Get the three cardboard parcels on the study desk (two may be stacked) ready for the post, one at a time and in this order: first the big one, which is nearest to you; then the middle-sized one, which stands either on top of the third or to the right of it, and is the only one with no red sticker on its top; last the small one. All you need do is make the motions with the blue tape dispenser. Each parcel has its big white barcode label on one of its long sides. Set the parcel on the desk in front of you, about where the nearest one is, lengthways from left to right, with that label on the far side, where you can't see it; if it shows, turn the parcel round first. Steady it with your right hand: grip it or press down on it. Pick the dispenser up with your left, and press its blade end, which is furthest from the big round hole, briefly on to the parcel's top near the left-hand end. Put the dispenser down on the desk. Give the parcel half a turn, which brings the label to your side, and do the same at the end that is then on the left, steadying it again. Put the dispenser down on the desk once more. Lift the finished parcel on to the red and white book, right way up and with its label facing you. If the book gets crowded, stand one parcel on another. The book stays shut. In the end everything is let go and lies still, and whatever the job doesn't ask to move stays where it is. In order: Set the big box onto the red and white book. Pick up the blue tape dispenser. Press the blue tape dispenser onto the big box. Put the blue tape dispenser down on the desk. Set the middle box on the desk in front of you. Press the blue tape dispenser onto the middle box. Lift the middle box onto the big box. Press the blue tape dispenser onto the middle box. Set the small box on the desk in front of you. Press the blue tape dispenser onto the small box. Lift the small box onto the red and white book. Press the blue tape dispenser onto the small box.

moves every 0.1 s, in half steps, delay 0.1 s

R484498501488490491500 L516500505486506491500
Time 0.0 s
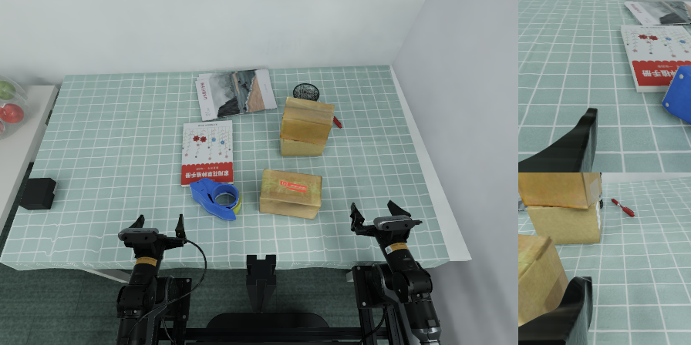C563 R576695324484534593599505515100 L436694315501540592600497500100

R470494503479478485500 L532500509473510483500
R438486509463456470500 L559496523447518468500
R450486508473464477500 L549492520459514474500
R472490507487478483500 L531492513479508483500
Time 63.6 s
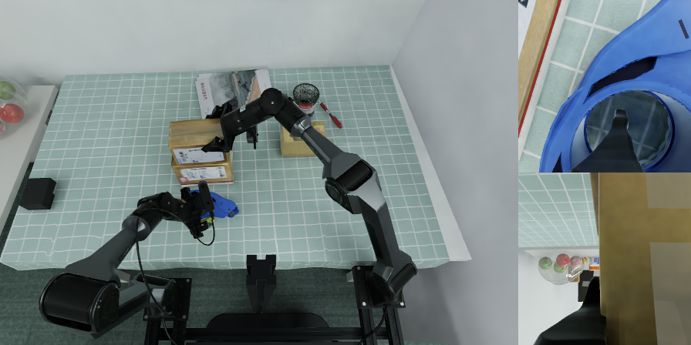C563 R461675365416555498505504400079 L465714323530593521535509407063

R494494498
R494492498
R494492498
R494492498
R494492498
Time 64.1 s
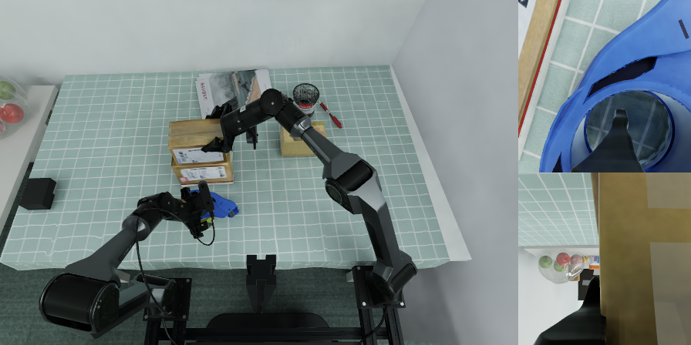C563 R460675366416554498505504400078 L465714323530593521535509407063

R496494498
R496494498
R498494498
R498494498
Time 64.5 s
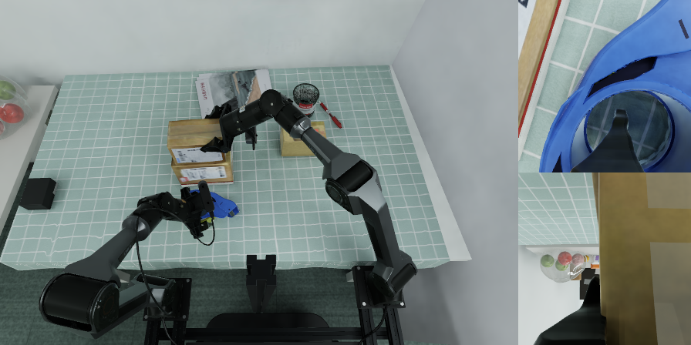C563 R460675366416554499504504400078 L465714323530593521535509407063

R500494498
R500496500
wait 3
R502498500500500500522
R502498500500500500522
R502496500500500502516
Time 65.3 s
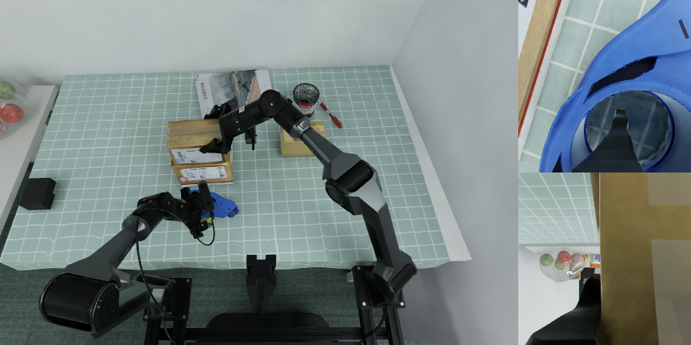C563 R460673365416553499504505400098 L465714323530593521535509407063

R502498502
R508484500498500504500
R516468501498500506500
R528442499500500508500
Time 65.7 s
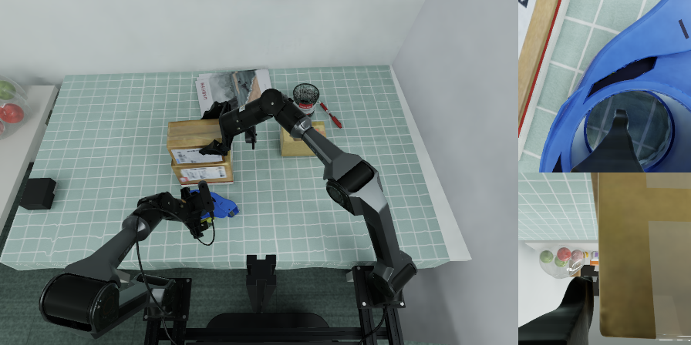C563 R460670365414552499504506400099 L465714323530593521535509407063

R538428502502498510500
R564430507526490503500
R585438514548482498500
R603476523577466487500
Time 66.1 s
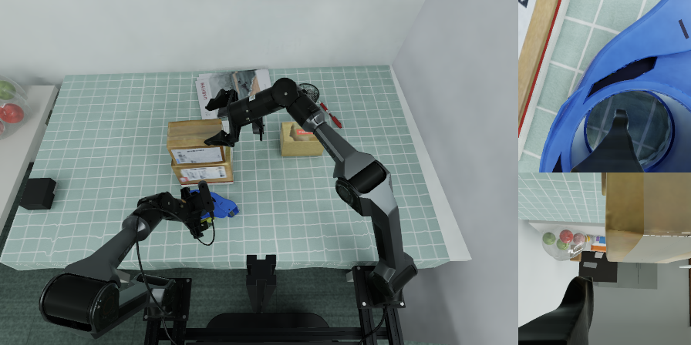C563 R470655366412547503509524403099 L465714323530593521535509407063

R613516529595458478500
R607550535603448473500
R598564536603442471500
R586564538603438471500
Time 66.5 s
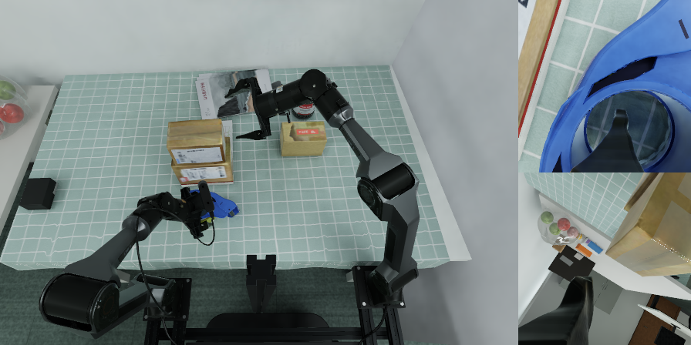C563 R485658369416553508534564431099 L465714323530593521535509407063

R582562536601434471500
R578558536599432470500
R576556535599430470500
R577554533598428468500
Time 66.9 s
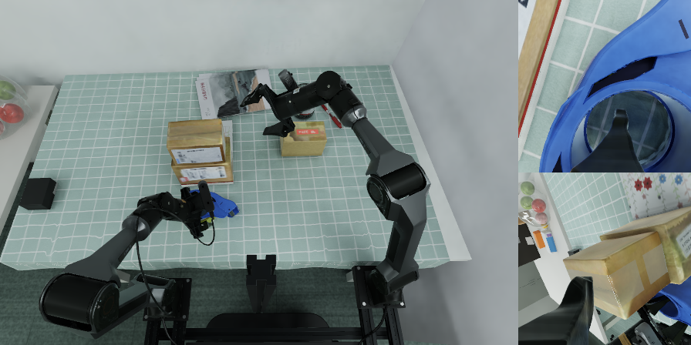C563 R497667373420560509559580492099 L465714323530593521535509407063

R577552533596426466500
R580548536594426466500
R583548534594424466500
R587550534592422464500
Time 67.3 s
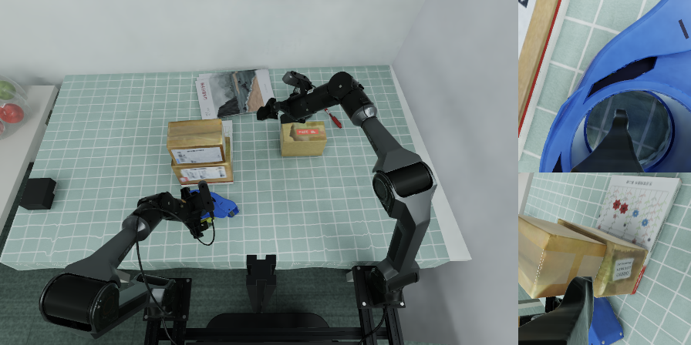C563 R512676378427568512558551564099 L465714323530593521535509407063

R591550534590422462500
R596552536588420462500
R602556539584420460500
R596568540572426461500
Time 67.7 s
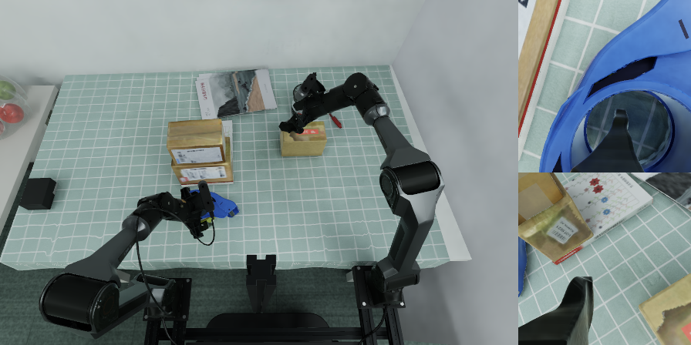C563 R525682384434573516530506595099 L465714323530593521535509407063

R586582538560432463500
R559574527535452474500
R535558516519470483500
R518538505504488492500
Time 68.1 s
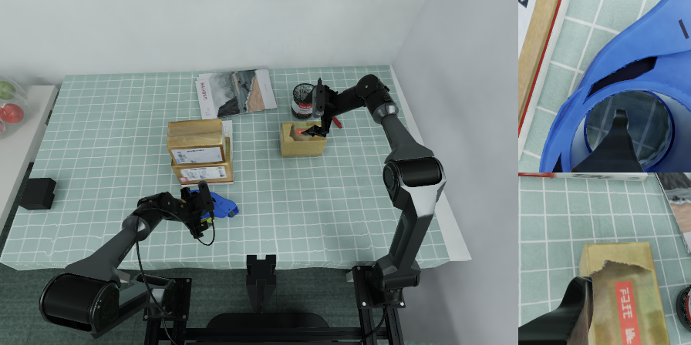C563 R536691390440578518499477597099 L465714323530593521535509407063

R510524502500496496500
R510518500
R510518500
R508520500
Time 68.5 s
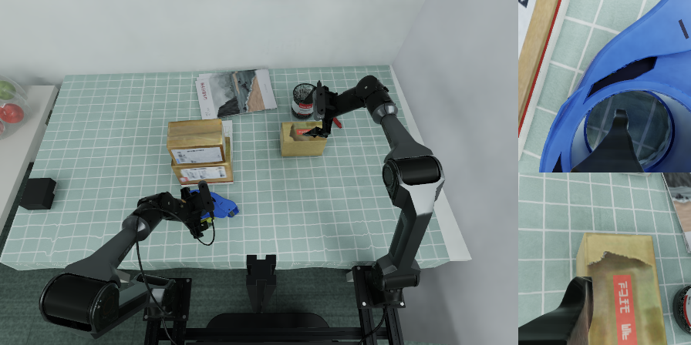C563 R536692390440578518497476597099 L465714323530593521535509407063

R508520500
R508518498
R508512498
R504506500
hold
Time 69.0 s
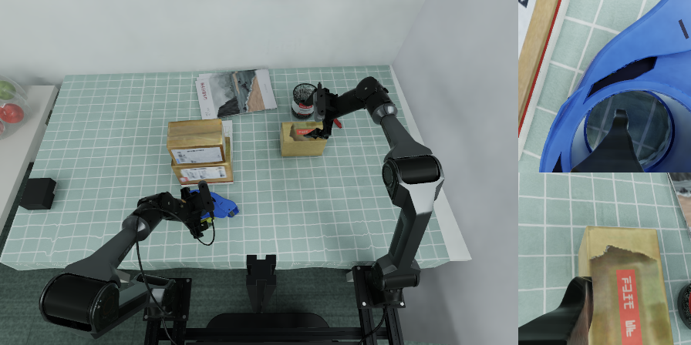C563 R538694390441579517497477597099 L465714323530593521535509407063

hold
hold
hold
R506514496494498500500
R512528495490498502500
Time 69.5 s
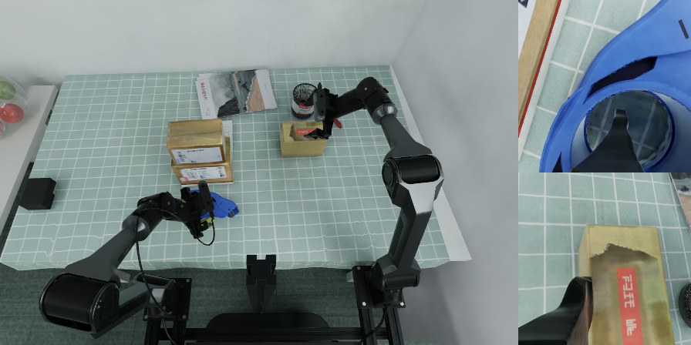C563 R538695390441579516497477597099 L465714323530593521535509407063

R514550493486498501500
R512562491482498501500
R498566490484498501500
R488562491486498503500
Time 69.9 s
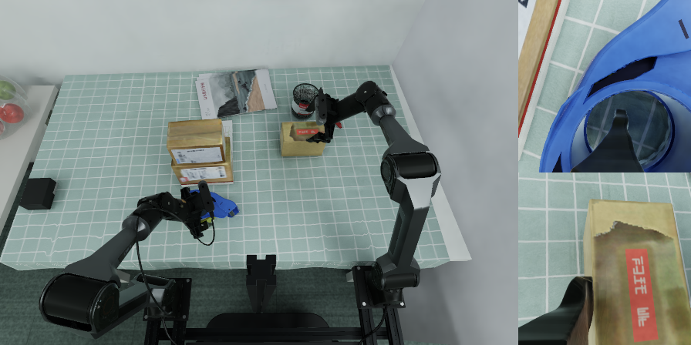C563 R541704390442581510497485599099 L465714323530593521535509407063

R484548495492500504500
R480536497
R482520499
R484508499
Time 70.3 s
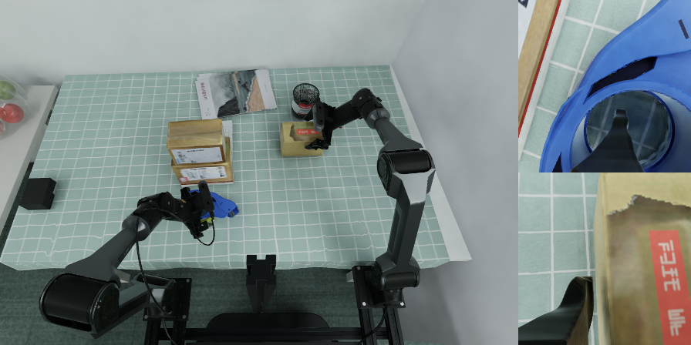C563 R540711390442581508497488599099 L465714323530593521535509407063

R486502497
R486500495
R486500495498498502460
R486498497498498502460
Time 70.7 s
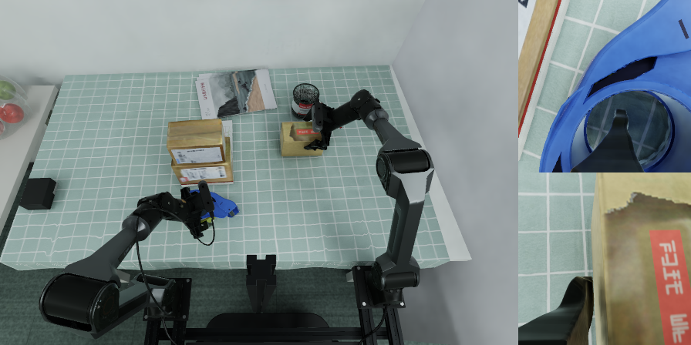C563 R540712390442581508497488599082 L465714323530593521535509407063

R490496498498500502467
R492496498500500502475
R494496498500498502476
R494496498500498502476
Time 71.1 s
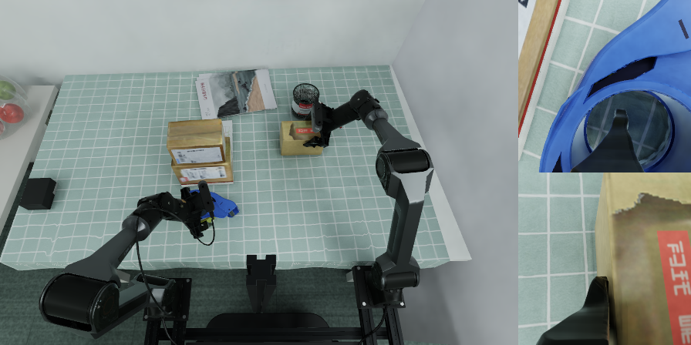C563 R539712390441581508497488599077 L465714323530593521535509407063

R496496498
R496496498
R496496498
hold
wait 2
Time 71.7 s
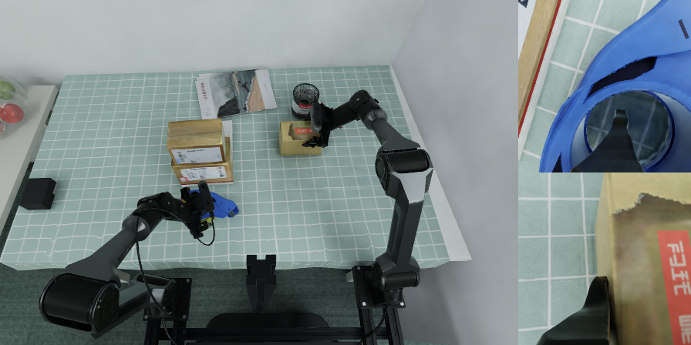C563 R539712389441580507497488599077 L465714323530593521535509407063

hold
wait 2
R500488496
R498478490
R490468454500502500490
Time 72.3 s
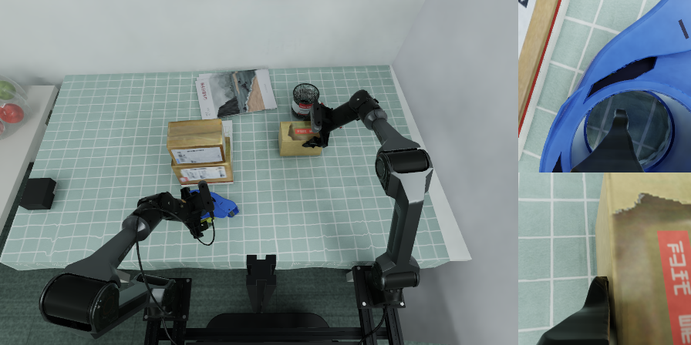C563 R538711389441580506496489599077 L465714323530593521535509407063

R484462417 L500502498
R475472383500504498490 L500504494500506500500
R470482369502506500490 L501508488498510500500
R470492361502506500490 L499510482498514500500
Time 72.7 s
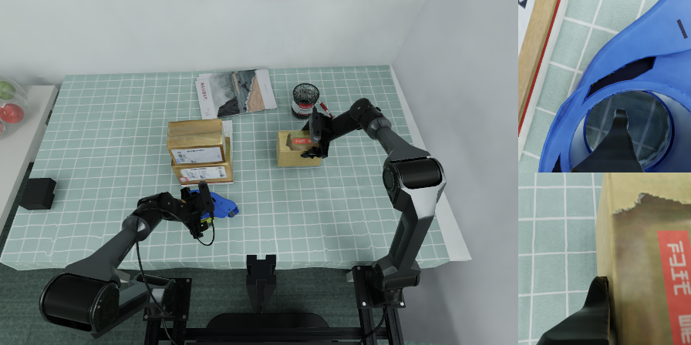C563 R534706370441580504497492600077 L465715323531593521533510406063

R472494361504506500490 L499512478498516500500
R474498371504506498490 L501512480498514500500
R477502383504504498490 L501508484498510500500
R484516417504504498490 L500504490
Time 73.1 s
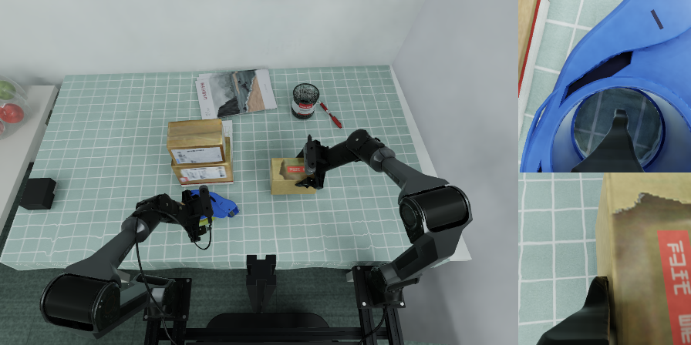C563 R528706343441580504497493600077 L465716320532593518526510404063

R490526446504506500490 L500504494
R497530478506506500490 L500502496
R502528496506504498490 L500502496
R504524506506502498490 L500502496498502500460
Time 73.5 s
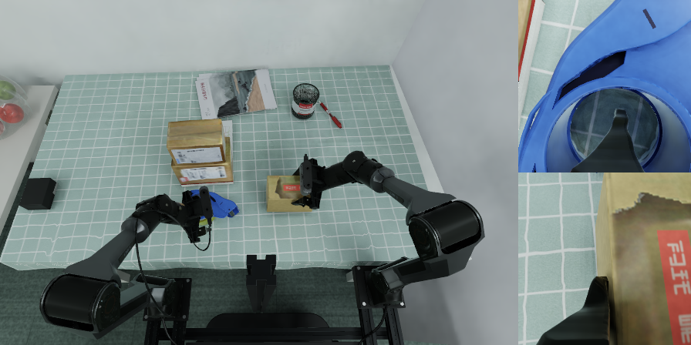C563 R527710337440580505499493600077 L465716320533593518525509404063

R504524506 L500502496498502500460
R506520504 L500502498500500500460
R506516504 L500502498500500500479
R508514504 L500502498500500500489
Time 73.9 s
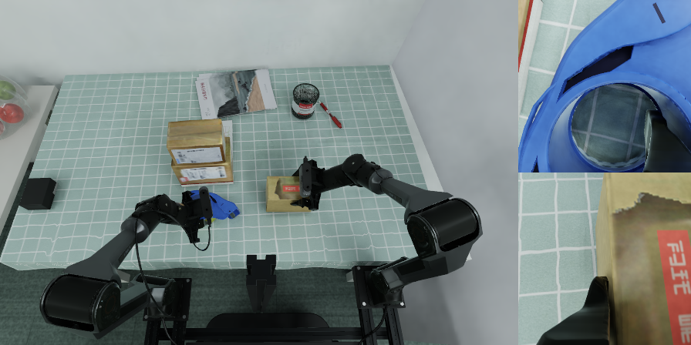C563 R527711338440580506499491600077 L465716320533593517525509404020

R508514502 L500502500500500500489
R508514502 L500502500500500500490
R508514502
R508512502
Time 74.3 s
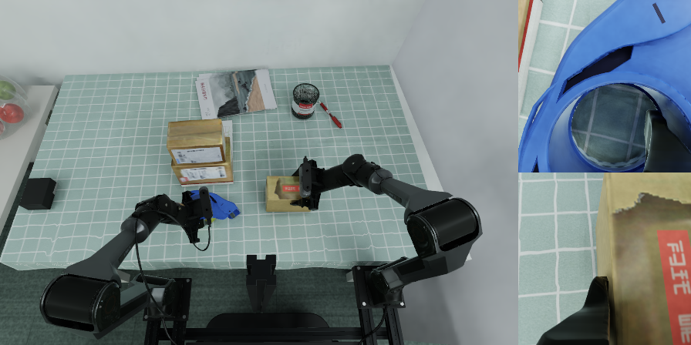C563 R526711338439579507499491600077 L465716320533593517525509404020

R508512500
R506510500
R506510498
R506508498
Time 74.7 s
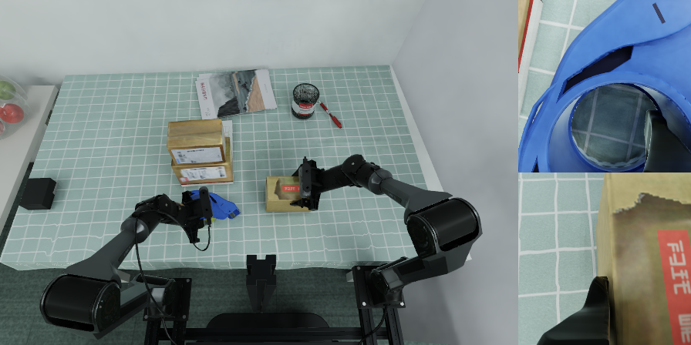C563 R526712338440579507498490600076 L465716320533593517525509404020

R506508500
R504508500
R504508500
R504506500
R506506500
R506506500
R506506500
R506506500
R506506500
R506506500
R506504500 L500484498502500498490
R506504500 L502466498504500494490
R506504500 L518424499506500490490
R504502500 L534384506513500487490
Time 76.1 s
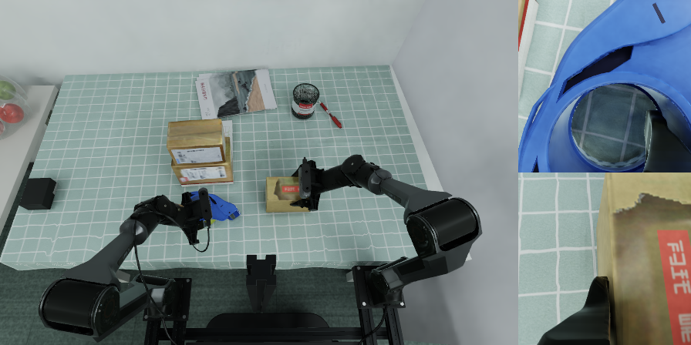C563 R526712338440580506498490599076 L465714317535592516525508403020

R504502502 L567364513516504497490
R504502500 L591366514520508509490
R504502500 L597380516529518529490
R504502500 L591390522540524542490
